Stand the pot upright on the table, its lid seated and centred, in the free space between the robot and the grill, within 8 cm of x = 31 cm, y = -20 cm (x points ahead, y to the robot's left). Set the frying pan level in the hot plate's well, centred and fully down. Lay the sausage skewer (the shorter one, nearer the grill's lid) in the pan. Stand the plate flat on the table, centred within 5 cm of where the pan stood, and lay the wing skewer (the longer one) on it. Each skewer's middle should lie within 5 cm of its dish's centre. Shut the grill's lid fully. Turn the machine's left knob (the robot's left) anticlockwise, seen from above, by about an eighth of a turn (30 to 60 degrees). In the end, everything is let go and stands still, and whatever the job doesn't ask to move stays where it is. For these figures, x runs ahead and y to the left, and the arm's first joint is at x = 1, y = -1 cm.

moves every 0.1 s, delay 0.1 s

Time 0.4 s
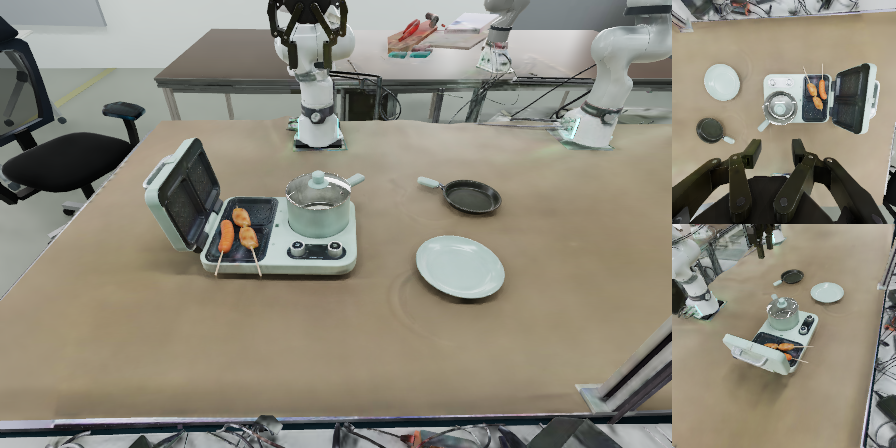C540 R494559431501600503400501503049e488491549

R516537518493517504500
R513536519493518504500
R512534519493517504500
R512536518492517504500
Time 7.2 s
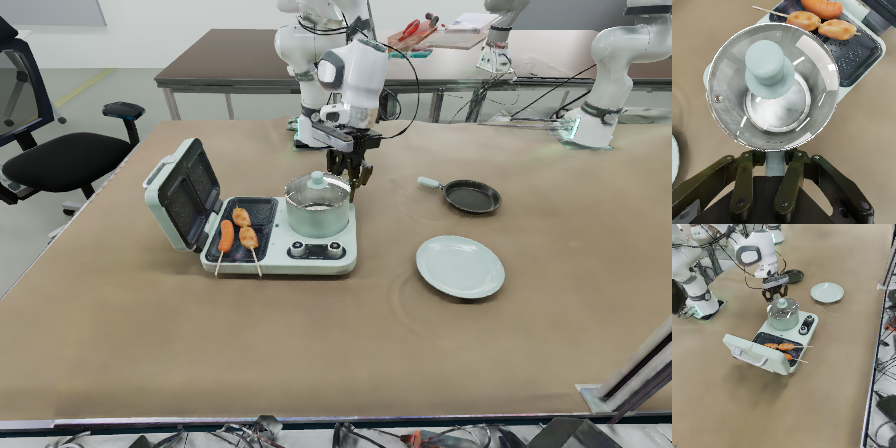C540 R509640438484597484429500571026e493495531

R499500500500500500474
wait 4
R499495500
R499489500
R499481500499500501490
R499472500
R499456500
R499441501
R499445501
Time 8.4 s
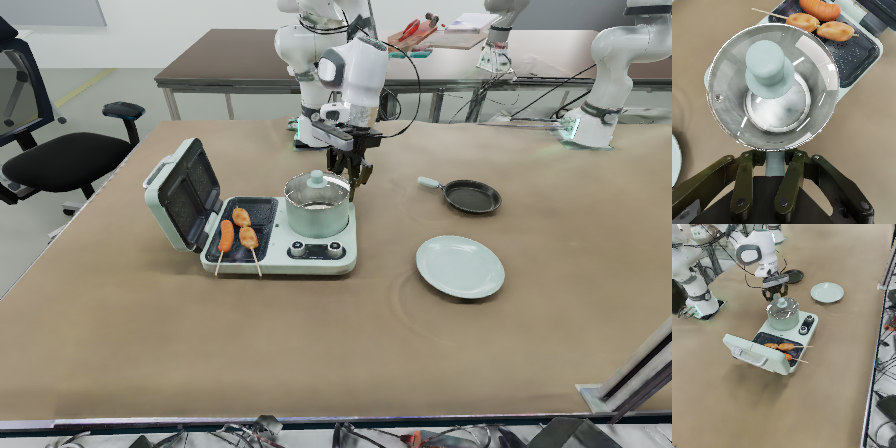C540 R509638437484598485430499571026e493495533

R500454503
R502469506
R503480508
R503485509
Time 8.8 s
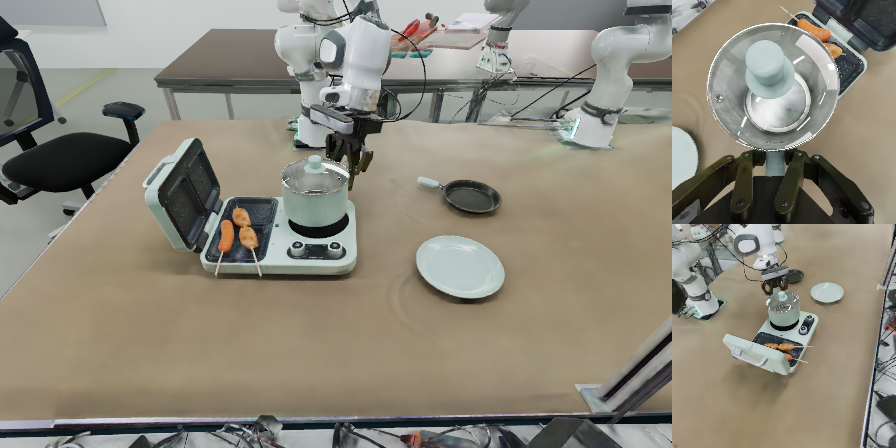C540 R509629436482597483430500572026e493493539

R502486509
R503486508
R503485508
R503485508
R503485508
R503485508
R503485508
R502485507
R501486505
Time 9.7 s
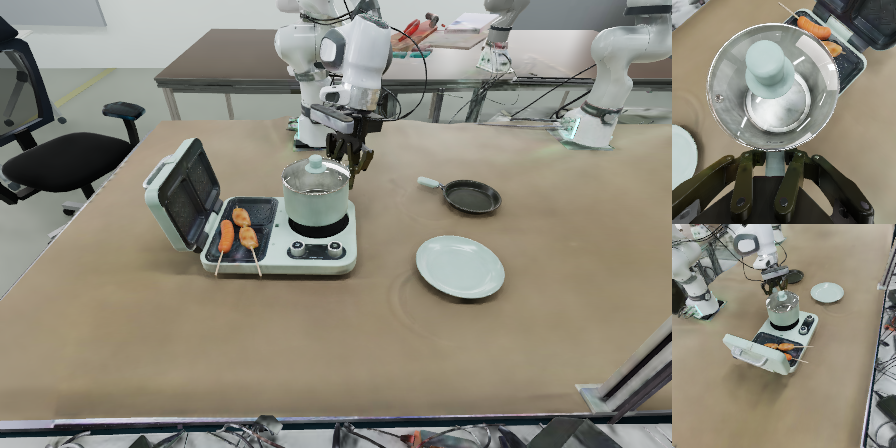C540 R509628437483597484430499571026e493493540

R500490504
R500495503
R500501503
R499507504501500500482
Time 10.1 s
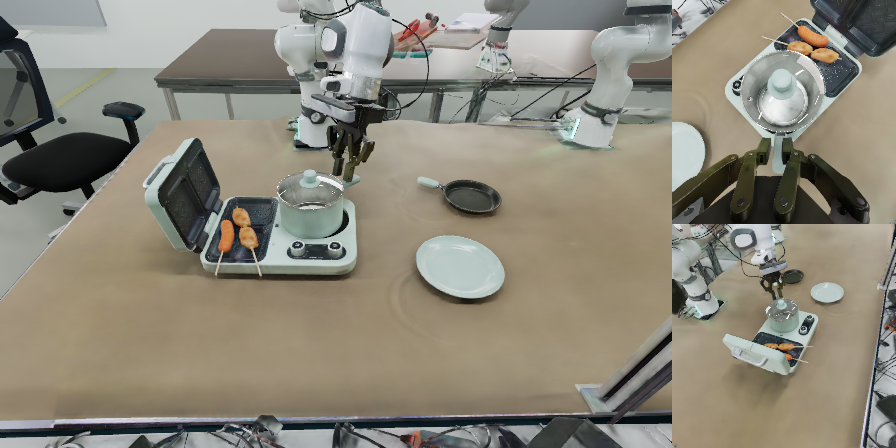C540 R509623437483597482429501571014e493492545

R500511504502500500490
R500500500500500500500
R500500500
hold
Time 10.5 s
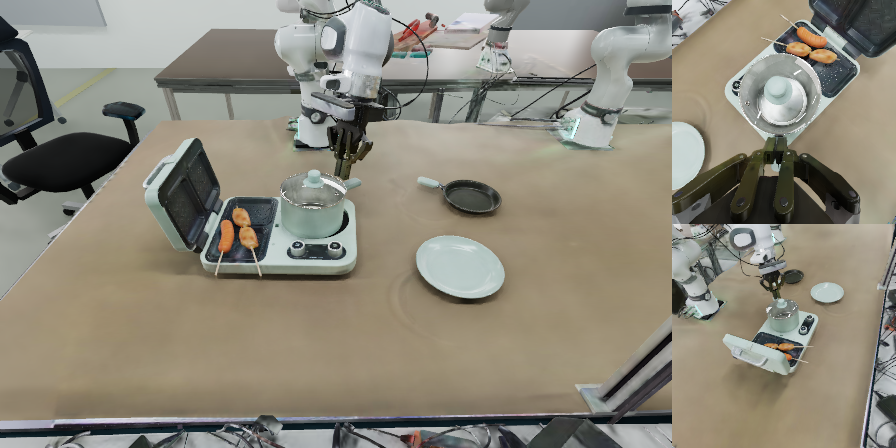C540 R509623437483597482429501571000e493492546

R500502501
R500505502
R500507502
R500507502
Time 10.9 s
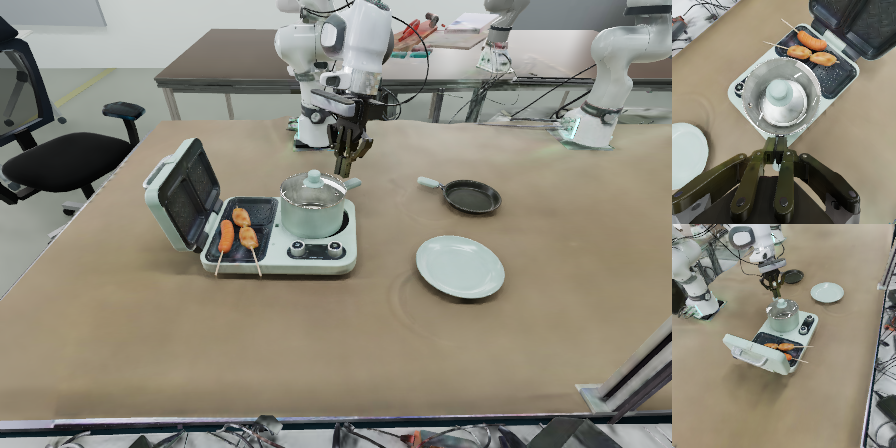C540 R509621437483597480429502570000e493492547

R500507502
R500507502502500500540
R500507502502500500540
R500506501501500500540
R501506500501500500538
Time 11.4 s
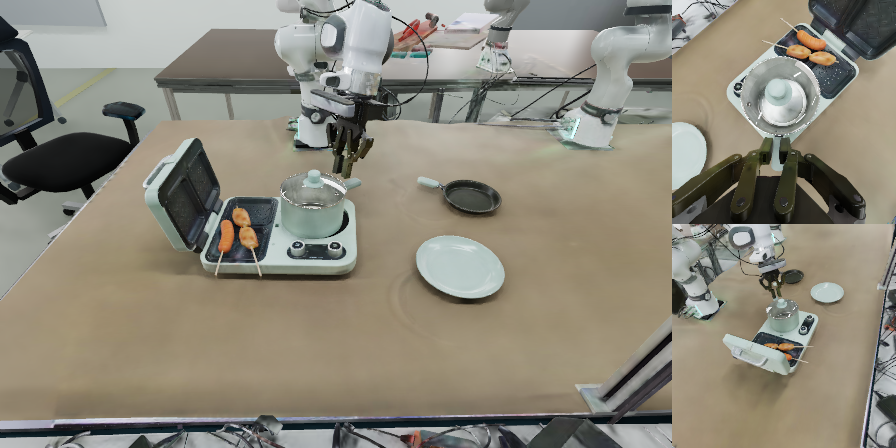C540 R509621437483597481429501570015e493492547

R501506500501500500529
R501506500501500500519
R501506500501500500510
R501506500
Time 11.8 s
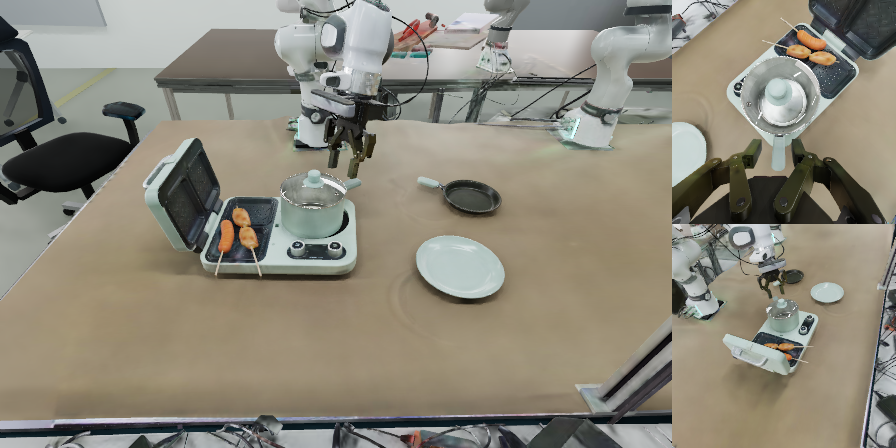C540 R509622437483597481429501570048e493492547

R500505500
R500505499
R500504498
R500504498
